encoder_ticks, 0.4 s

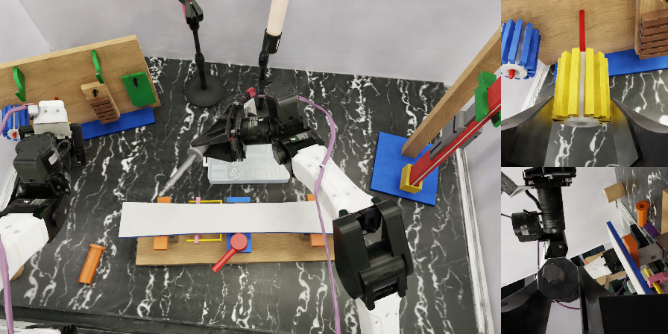R joints 26 130 101 4 -64 86, 408 86 203, -6 98 -19, -33 -20 -92, 22. L joints 6 83 42 20 -19 10, 409 403 156, 85 40 -34, 32 -91 -27, 54. Camera 57 -41 893, 41 3 -91, 10 -100 1
2343,3532,3194,2091,1316,3028,22,2112,2994,2528,2271,1833,2162,54

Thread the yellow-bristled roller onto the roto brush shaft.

2343,3532,3194,2091,1316,3028,0,2060,2783,2473,2076,1873,2110,13
